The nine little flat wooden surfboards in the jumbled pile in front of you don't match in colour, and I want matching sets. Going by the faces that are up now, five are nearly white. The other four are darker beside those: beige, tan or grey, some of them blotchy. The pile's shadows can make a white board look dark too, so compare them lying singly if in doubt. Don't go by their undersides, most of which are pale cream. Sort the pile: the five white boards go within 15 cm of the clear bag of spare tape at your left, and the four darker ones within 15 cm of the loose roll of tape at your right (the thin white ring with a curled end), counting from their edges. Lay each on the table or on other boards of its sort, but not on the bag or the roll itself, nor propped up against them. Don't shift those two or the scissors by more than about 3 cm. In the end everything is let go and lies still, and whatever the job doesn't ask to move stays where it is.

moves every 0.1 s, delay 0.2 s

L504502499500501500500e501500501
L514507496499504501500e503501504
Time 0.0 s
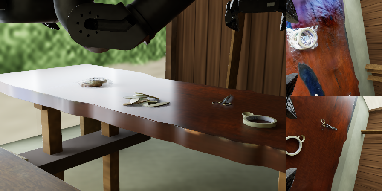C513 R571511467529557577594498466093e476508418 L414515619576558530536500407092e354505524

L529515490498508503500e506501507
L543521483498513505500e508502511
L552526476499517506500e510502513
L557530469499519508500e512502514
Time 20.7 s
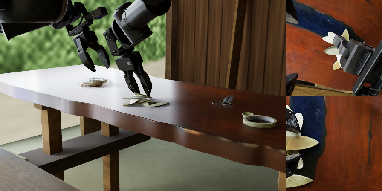C513 R501573564537591520572486432043e506480478 L463553574547586479459500409092e367506537

R498500500
hold
hold
R499500500500500500479
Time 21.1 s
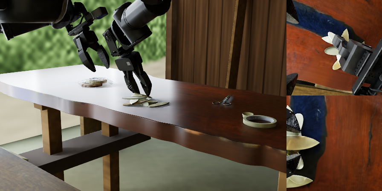C513 R501573564537591520573486433043e506480478 L463553574547586479459500409092e367506537

R499500500500500500479
R500500499499500500484
R501500499499500500493
R501492499500500500493
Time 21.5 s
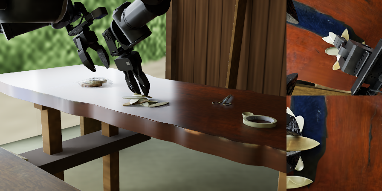C513 R500573565536591520573486433029e506480478 L463553574547586479459500409092e367506537

R501484499500500500493
R506475499500492501490
R510469498501484501490
R518466495501482499490
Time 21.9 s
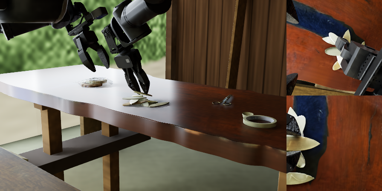C513 R500570563536591520575485435029e509478477 L463553574547586479459500409092e367506537

R517466493501481499490
R511479497501489500490
R507492500
hold
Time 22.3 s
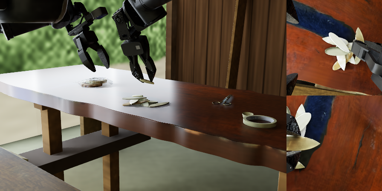C513 R505558561530591528588485455029e520471472 L463553574547586479459500409092e367506537

hold
hold
R501500500e501500499
R505503502501501500490e501500498
R512507504503502501490e503500496
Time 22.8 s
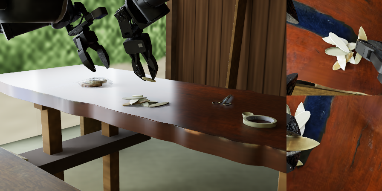C513 R506557561529591529589486456029e521469471 L463553574547586479459500409092e367506537

R520512504504503501490e504500494
R528515505505503501490e505500492
R532516507507503501490e506500491
R538517506508503501490e507499489
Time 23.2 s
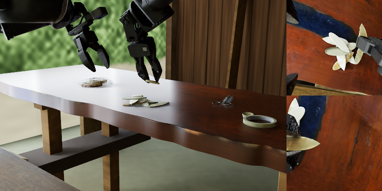C513 R512561563527590534588491454029e523469469 L463553574547586479459500409092e367506537

R543517505509502500490e507499488
R549515505510501499490e507499487
R551513503511499499490e507499486
R553511500511497498490e508499485
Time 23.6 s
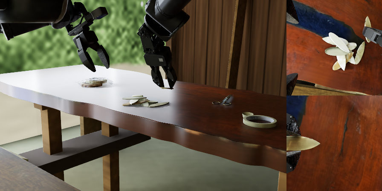C513 R527568567527585546587499451029e525469464 L463553574547586479459500409092e367506537

R554508496510495497490e508499485
R552504492510492496490e507498484
R549501488509490495490e508498483
R544501482508488495490e507498483
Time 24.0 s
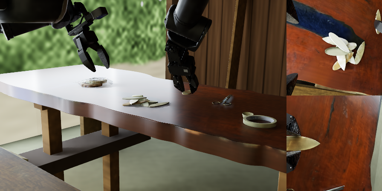C513 R545570568524576560591505458029e528469459 L463553574547586479459500409092e367506537

R537499478507486495490e506498483
R532500471504484495490e506498483
R525500467502483496490e506497483
R520501463500483496490e505497484
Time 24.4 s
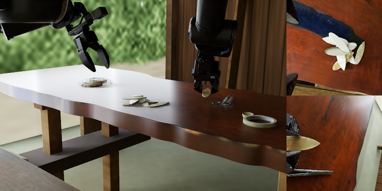C513 R560569561514566573597503478029e531468452 L463553574547586479459500409092e367506537

R514503458499482496490e505497484
R509504455498482497490e504498485
R505506453495483498490e504497486
R503505454495484498490e503497487
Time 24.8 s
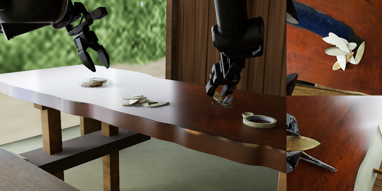C513 R565569546496565576600499505029e533467445 L463553574547586479459500409092e367506537

R502503458495486499490e503498488
R501505460494488499490e502498490
R500503468496491499490e502498492
R500503476497493500490e501499495
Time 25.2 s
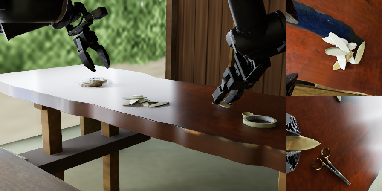C513 R564571528480571568596500528029e534466440 L463553574547586479459500409092e367506537

R501502485498496500490e500500497
R501501494e500499498
R499501498
hold
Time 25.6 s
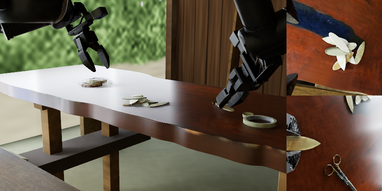C513 R564572520475573563593501536029e534466438 L463553574547586479459500409092e367506537

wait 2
L503501498500501500500e501500501
L511505493499505500500e507500504
L522509485498509500500e516500508
L532512477496513500500e524500512
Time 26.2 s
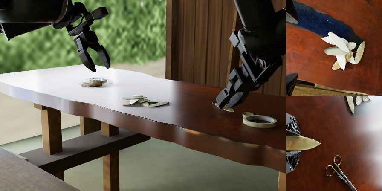C513 R564572520475573563593500536029e534466438 L464554574546586478457500410092e368506538

L540514470496517500500e532498515
L542515468497519501500e537496518
L541515467497521502500e541492521
L538515469498522503500e544488522
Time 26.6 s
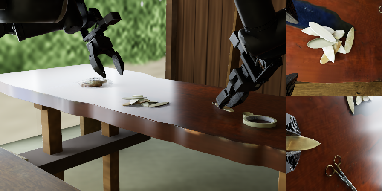C513 R564572520475573563593500536029e534466438 L477559564540584465440496420092e378505543

L532515475500522504500e545484522
L525515482502522504500e544480522
L518513492504520505500e542476521
L512511504506517507500e540474519
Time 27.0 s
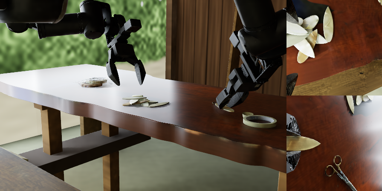C513 R564572520475573563593500536029e534466438 L491565552524585452418491443092e395500551

L507508514507515507500e538472517
L503505522507513506500e532472515
L501502527508510506500e527475512
L500499528507506505500e521478509
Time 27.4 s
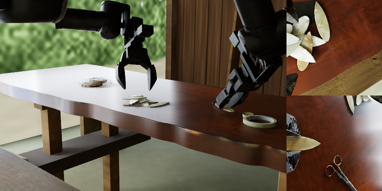C513 R564572520475573563593500536029e534466438 L495569554504590456407487466092e411489559

L500497522505504503500e515483506
L499499515504502502500e508490504
L500500506e504496501
hold
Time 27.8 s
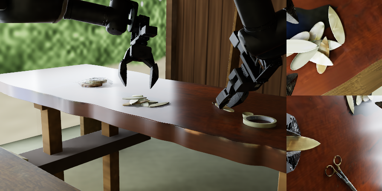C513 R564572520475573563593500536029e534466438 L495569563497593462406484470092e418482562

hold
hold
hold
R500501500 L500501499500501500460
R500502500 L500503499500501500460
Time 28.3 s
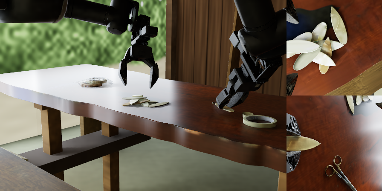C513 R564572520475573563593500536029e534466438 L495569564496593463406484470092e419481562

R500502500 L500505499500500500460
R500502501 L500505499500500500473
R500502501 L500505499500500500487
R500502501 L500506498500500500494
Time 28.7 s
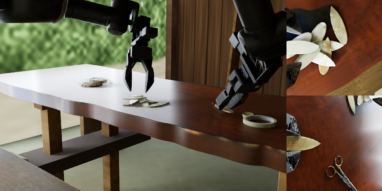C513 R564573519475574563593501536029e534467439 L495570563496593463406484471048e420481562

R501502501 L500505498
R501502501 L499505499
R500502501 L499506499e503496502
R500502501 L499506499e503496502
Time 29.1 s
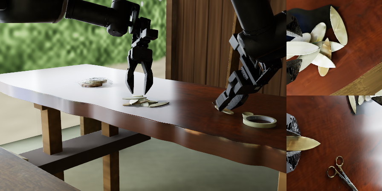C513 R564574519475573563593501537029e533468439 L495571563496593463405485471042e421481561

R500502501 L497505503
R501503501 L498505502
R501502501 L500504500
L500502499
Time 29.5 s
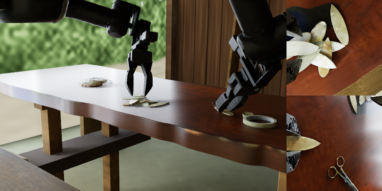C513 R564575519475573563593501537029e532469440 L495573563496593463405485471042e421480561

hold
hold
hold
hold
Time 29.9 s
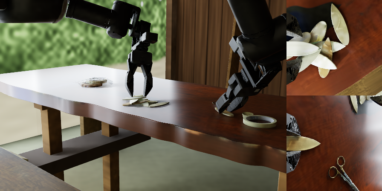C513 R564576520475573563593501536029e532470441 L495574563496593463405485471042e422480561

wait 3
R500500500500500500515 L500500500500500500477
R500500500500500500515 L500500500500500500477
R500500500500500500512 L500500500500500500483
R500500500500500500505 L501500501500500500492
R500492500 L501493501500500500492
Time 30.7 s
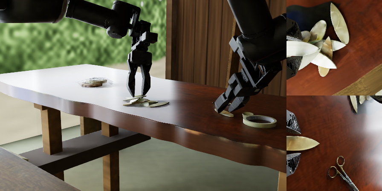C513 R564576520475573563593501536041e532469440 L495574563495593463406484471029e421480561

R500484500 L501485501500499500492
R496475502500492500500 L500475506500492499490
R491471503500484500500 L499470511500484499490
R488469507500481499500 L496469515500481499490
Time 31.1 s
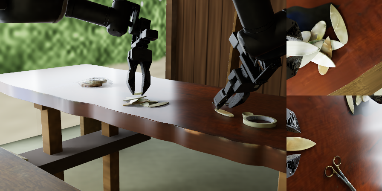C513 R563572520473573563592501538043e534466439 L495570563496593463406484469029e419480563

R487470508500481499500 L496470516500482499490
R493482506500489499500 L498482510500490500490e487494511
R501495502 L500493502e497495506
R501502498
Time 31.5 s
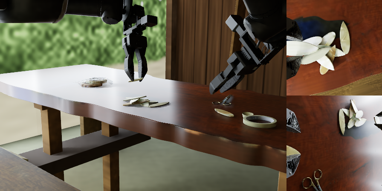C513 R557560523458573554580501560043e535461442 L494559569506593463417484446029e410480569

R501502497
R501502497
R501502498
R501501498
hold
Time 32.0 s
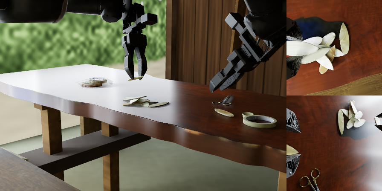C513 R557559523458573554579500561043e536461443 L494558569506593463418484446029e409479570

hold
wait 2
L497504509501495500490e497501500
L490515533506484502490e492503501
L475528562511473505490e488505501
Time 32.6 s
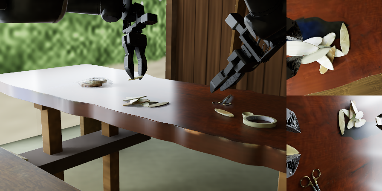C513 R558559523458573554579501561043e536461443 L494558571507593464419485444029e408479570

L457534579515466508490e484506501
L443532583516464509490e483506501
L442524569515470508490e485506501
L457515544510481506490e490504500
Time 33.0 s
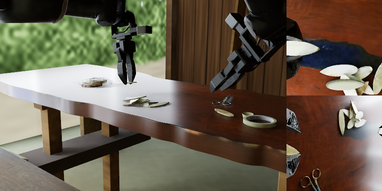C513 R558559523458573554579501561043e536461443 L482568597510598485448492415029e405481571

L481507515503493503490e496502500
L496502502
hold
hold
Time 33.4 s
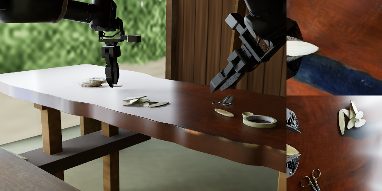C513 R558559523458573554579501561043e536461443 L468573612504600499468500405029e401482571

hold
R494502505499499500500e499501503
R478508517498497501500e498501511
R455512536497494502500e495502523
R432516547494489501500e492501533
R418515553493486499500e489500539
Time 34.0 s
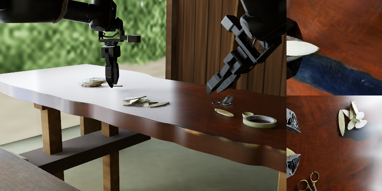C513 R553562526457575550578503563043e535461446 L468573612504600499468500405029e401482571

R410510555495485496500e486499543
R407506551496484494500e483497543
R411501544497483492500e481497542
R420496539500484491500e480497538
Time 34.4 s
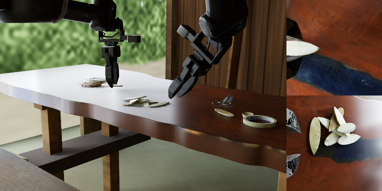C513 R516571547454583531563507577043e530461463 L468573612504600499468500405029e401482571

R432493533502486491500e481497532
R448492524502489493500e484497524
R467493515502493496500e490498514
R487496508501498498500e496499506
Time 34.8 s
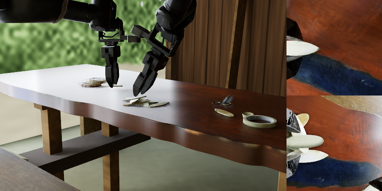C513 R489570559460589522547500588043e523460475 L468573612504600499468500405029e401482571

R497498503
R498498503
R497498502
R498498502
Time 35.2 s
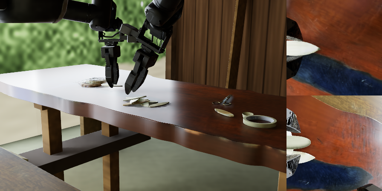C513 R487569561461590521546499589043e522459478 L468573612504600499468500405029e401482571

R498498502
R499499502
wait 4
R499502500 L500501500
R499504500 L500502500
R500505499 L501502499
